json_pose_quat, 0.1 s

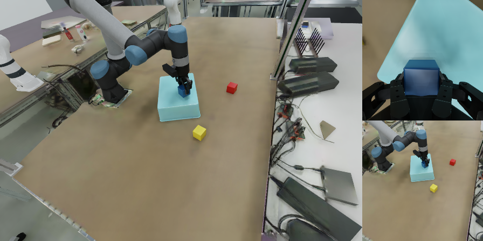R 532 45 151, 0 0 -100, -85 53 0, 47. Camera 839 -547 667, -34 56 -76, 91 40 -11
{"arm": {"position": [0.532, 0.045, 0.151], "rotation": [0.000, 0.486, -0.874, 0.000], "gripper": 0.047}}

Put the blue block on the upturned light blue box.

{"arm": {"position": [0.532, 0.045, 0.144], "gripper": 0.006}}
